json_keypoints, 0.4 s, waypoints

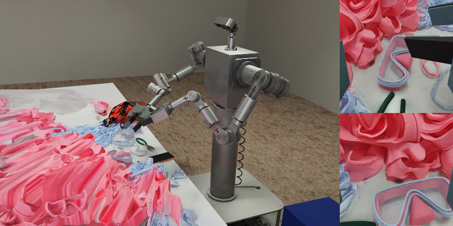R 574 -13 197, 77 45 -46, 48 -88 -5, 64. L 514 73 258, 73 -44 -53, -52 -86 -1, 59. Camera 938 1617 883, -32 -88 -34, -94 34 0
{"right": {"points": [482.1, -66.6, 252.0, 554.0, 23.8, 198.7, 594.5, -50.0, 194.8]}, "left": {"points": [426.2, 125.0, 321.2, 493.5, 38.7, 257.9, 534.4, 106.6, 258.4]}}

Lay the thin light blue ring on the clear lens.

{"right": {"points": [458.2, -117.9, 260.7, 527.0, -31.2, 198.3, 567.8, -104.3, 197.8]}, "left": {"points": [426.1, 124.6, 323.7, 492.0, 37.4, 260.1, 534.0, 105.6, 260.5]}}
